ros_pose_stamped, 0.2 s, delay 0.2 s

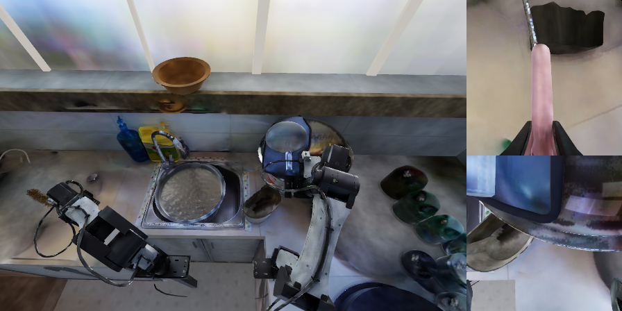R 196 -273 314, 47 2 -88, 0 -100 -2, 98. L 169 559 132, 22 56 -80, 94 -35 1, 14. Camera -122 -49 887, 62 1 -79, 2 -100 0
right_pose: {position: {x: 0.1959, y: -0.2731, z: 0.3142}, orientation: {x: -0.971, y: 0.004, z: -0.240, w: 0.010}}
right_gripper: {position: 0.0982}
left_pose: {position: {x: 0.1687, y: 0.5589, z: 0.1318}, orientation: {x: -0.776, y: -0.544, z: -0.265, w: 0.177}}
left_gripper: {position: 0.0144}

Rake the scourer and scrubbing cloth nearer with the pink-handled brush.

right_pose: {position: {x: 0.1960, y: -0.2732, z: 0.3143}, orientation: {x: -0.971, y: 0.004, z: -0.241, w: 0.010}}
left_pose: {position: {x: 0.1192, y: 0.5776, z: 0.1025}, orientation: {x: -0.715, y: -0.581, z: -0.298, w: 0.250}}
left_gripper: {position: 0.0000}
